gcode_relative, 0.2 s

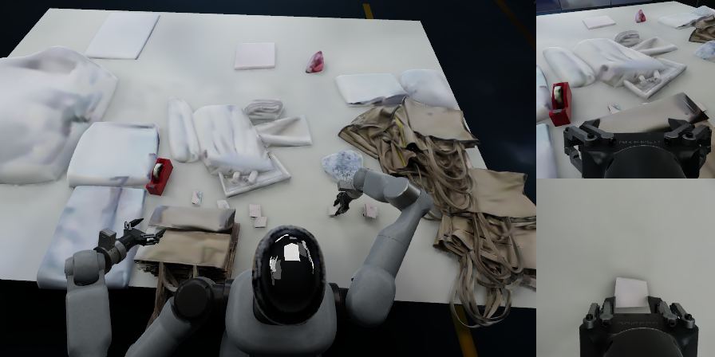R 541 -297 19, 0 24 -97, 100 3 1, 48. L 295 467 320, 76 -30 -58, -37 -93 0, 102. Camera -155 41 1343, 55 1 -84, 3 -100 2

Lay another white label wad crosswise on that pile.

T1 G91 G1 X-1.4 Y-0.7 Z8.5 A0.0 B0.0 C0.0 S43.1
